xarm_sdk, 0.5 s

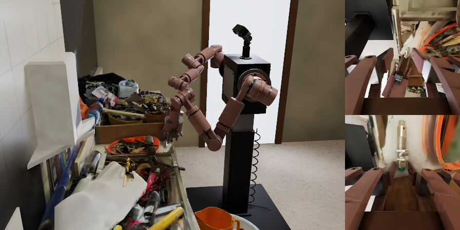R 404 53 21, 31 0 -95, 95 -3 31, 27. L 385 214 99, -1 -60 -80, 100 -1 0, 40. Camera 552 1838 827, -10 -93 -34, -99 10 0
right.set_servo_cartesian([403.6, 53.2, 20.5, 161.7, -0.5, 88.5])
right.set_gripper_position(279)
left.set_servo_cartesian([385.2, 214.1, 98.7, -179.8, 37.1, 89.5])
left.set_gripper_position(416)

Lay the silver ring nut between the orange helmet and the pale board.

right.set_servo_cartesian([405.1, 50.0, 18.3, 161.7, 0.2, 88.4])
right.set_gripper_position(0)
left.set_servo_cartesian([385.2, 214.2, 98.7, -179.8, 37.1, 89.6])
left.set_gripper_position(418)
